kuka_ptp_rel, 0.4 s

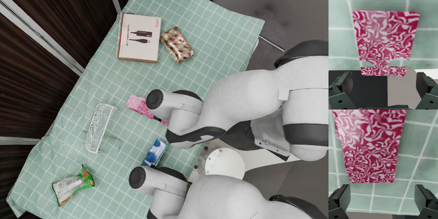R joints 26 13 2 -145 9 133 -35, 297 -70 31, -42 -9 -90, 17 -98 1, 74. L joints 76 -22 -100 -166 -42 131 -27, 189 191 22, -48 0 -88, 2 -100 -1, 74. Camera 328 61 1126, 8 -11 -99, -84 -55 0

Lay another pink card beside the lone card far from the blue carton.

R: PTP_REL {A1 0.37, A2 0.12, A3 -0.43, A4 0.10, A5 0.30, A6 -0.08, A7 -0.51}
R: GRIP(73.5)
L: PTP_REL {A1 -0.17, A2 -0.64, A3 0.16, A4 0.16, A5 -0.79, A6 -0.62, A7 0.74}
L: GRIP(74.4)
